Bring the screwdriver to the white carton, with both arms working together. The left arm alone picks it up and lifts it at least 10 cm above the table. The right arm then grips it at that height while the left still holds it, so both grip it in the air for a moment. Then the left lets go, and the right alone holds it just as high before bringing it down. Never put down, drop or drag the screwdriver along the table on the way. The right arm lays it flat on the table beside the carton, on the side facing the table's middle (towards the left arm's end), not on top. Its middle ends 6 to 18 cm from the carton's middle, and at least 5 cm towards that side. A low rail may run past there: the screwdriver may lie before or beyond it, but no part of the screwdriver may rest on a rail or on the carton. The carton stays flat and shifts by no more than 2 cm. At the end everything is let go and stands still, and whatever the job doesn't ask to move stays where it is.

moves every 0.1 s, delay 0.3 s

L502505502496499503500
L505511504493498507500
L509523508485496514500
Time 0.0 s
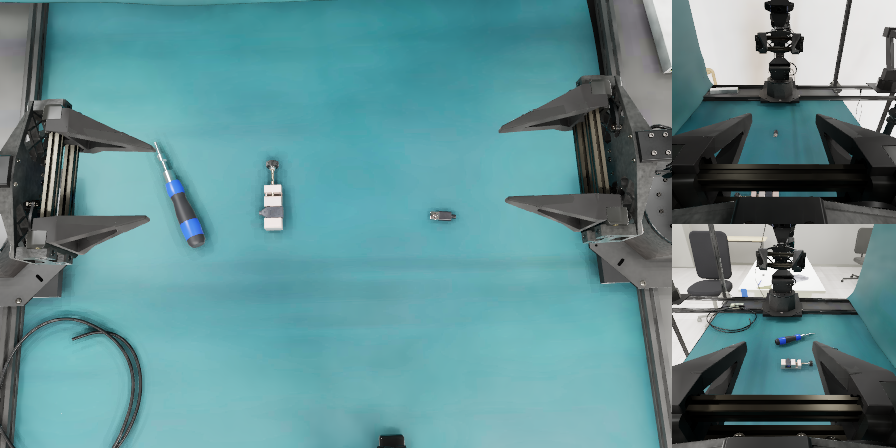C580 R539624284400506497497501600064 L455625281600499500500498400064

L512529512479494519500
L512531515474491521500
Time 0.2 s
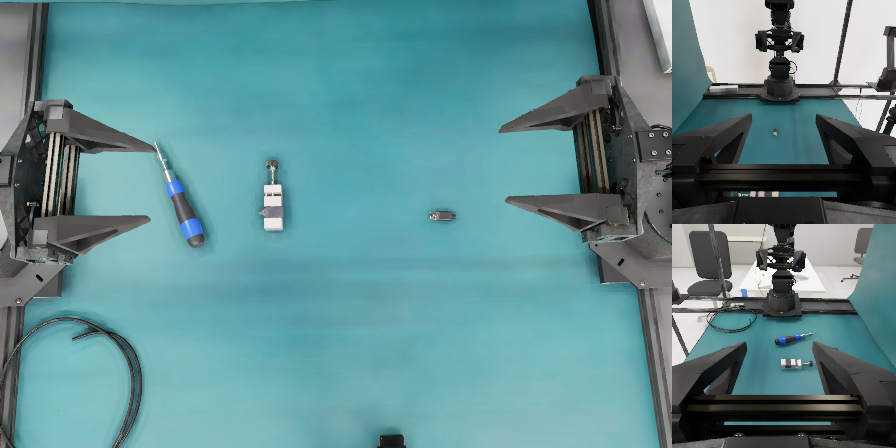C580 R539624284400506497497501600064 L455627281600501501501497400064

L511532516473489522500
L508531516474486522495
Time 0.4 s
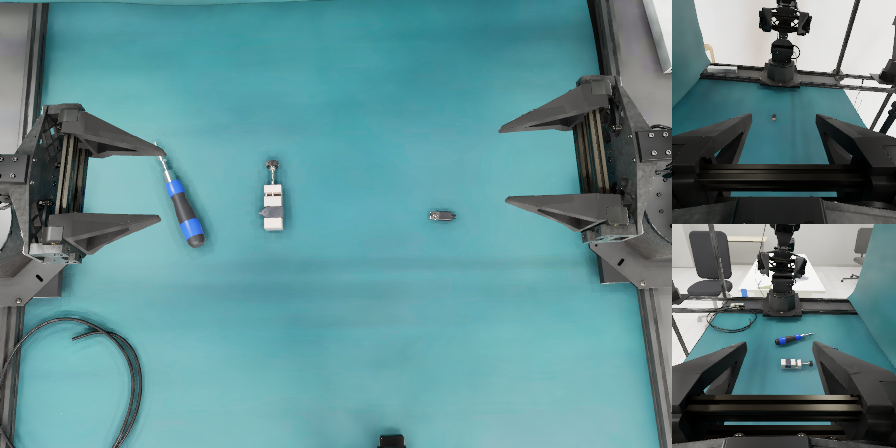C580 R539624284400506497497501600064 L457632283599511503504487401064

L505530515474485521495
L501528515475483521500
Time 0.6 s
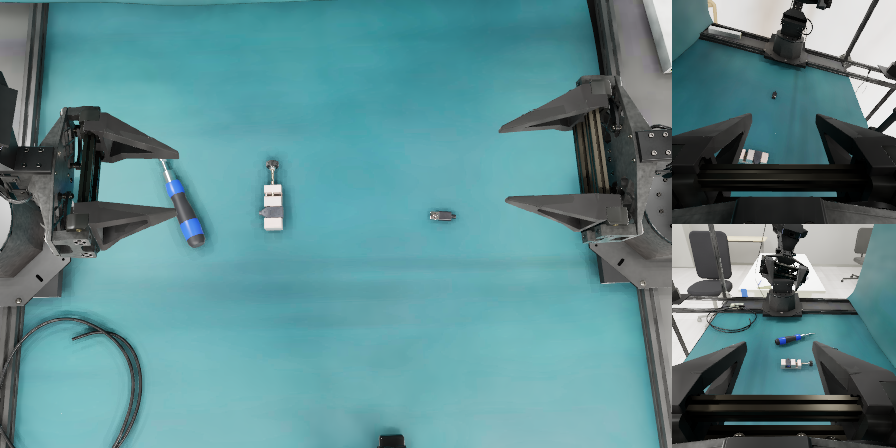C580 R539624284400506497497501600064 L458639286596526506514473405064

L499526514477482520500
L496523514479481520500
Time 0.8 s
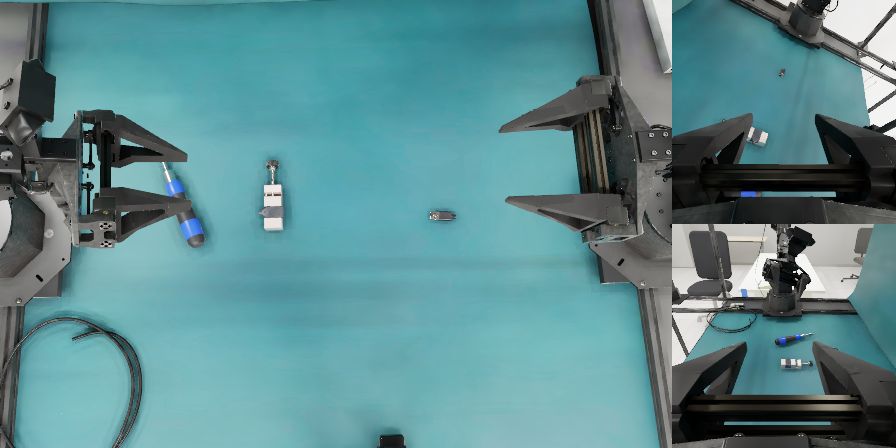C580 R539624284400506497497501600064 L459646288591541509527460412061

L494521514479480520500
L491518513479478520495
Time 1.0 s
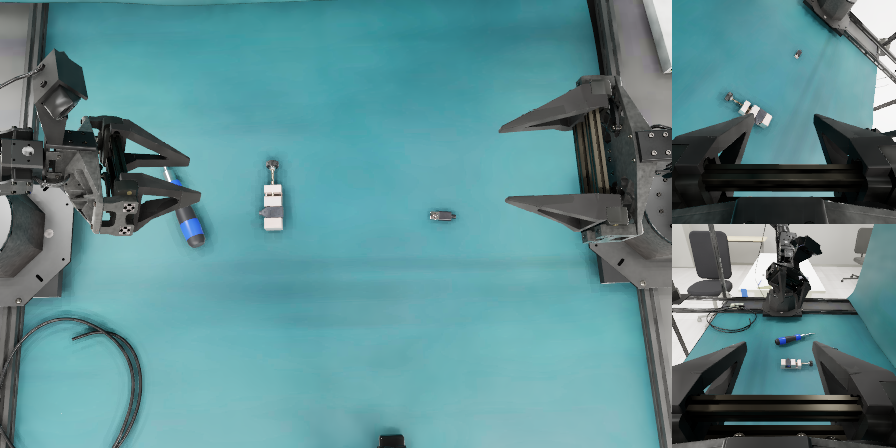C580 R539624284400506497497501600064 L459652291583555510542450424060

L489516512480477519495
L487513510481476519495
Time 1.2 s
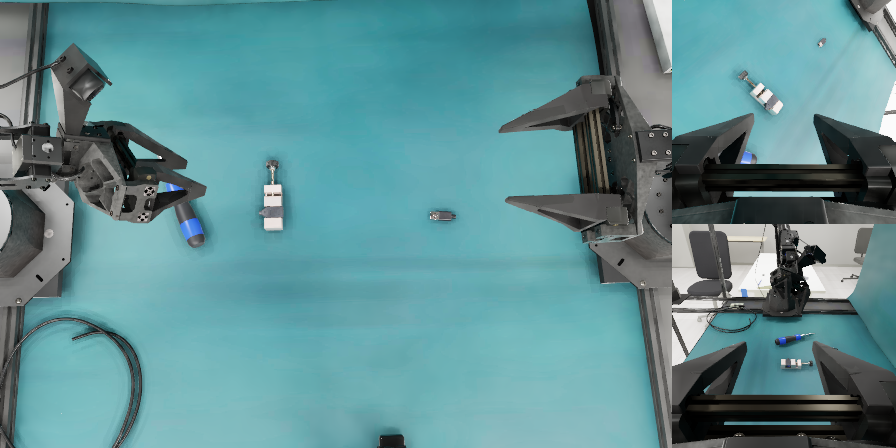C580 R539624284400506497497501600064 L458656293576564511554448434060

L486512509482475519500
L484512508483474519500
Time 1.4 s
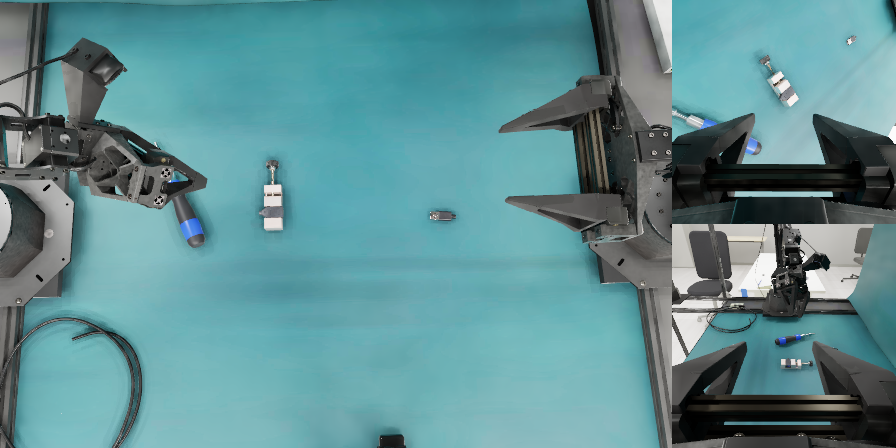C580 R539624284400506497497501600064 L456662296562578512573449454057

L483512507484474519500
L481515506486473520500
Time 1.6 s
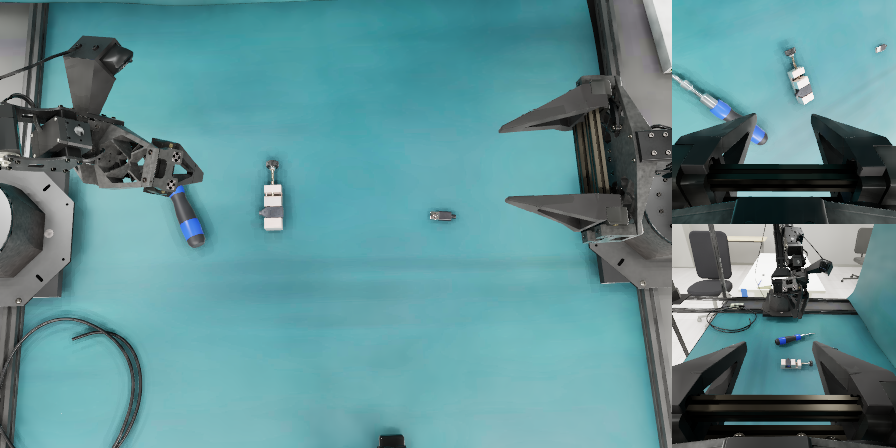C580 R539624284400506497497501600064 L453665297550586511585455472054

L480517506487472520500
L481520505489474519500
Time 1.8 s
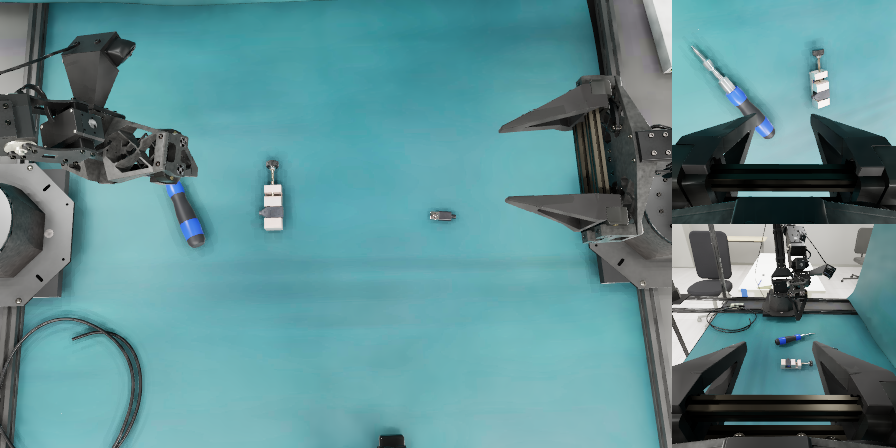C580 R539624284400506497497501600064 L449669299537593508593464492053

L482522504490476518500
L487517502493482513500
